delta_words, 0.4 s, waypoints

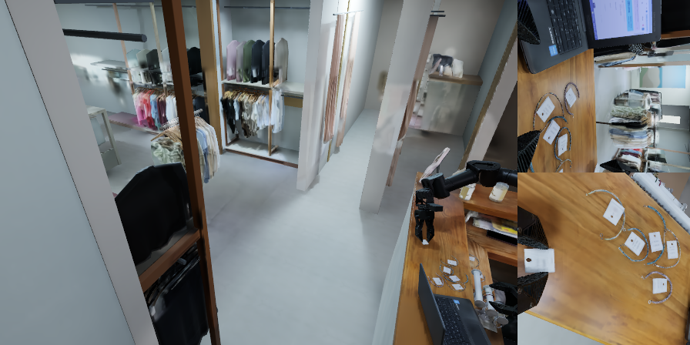R 894 1121 1177, 2 87 -50, -100 0 -4, 29. L 972 1096 831, -79 27 55, 56 -1 83, 95. Camera 1361, 0 51 86, 100 0 0

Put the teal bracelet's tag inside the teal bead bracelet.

R right 156 up 6 near 40 cw 12 close 7
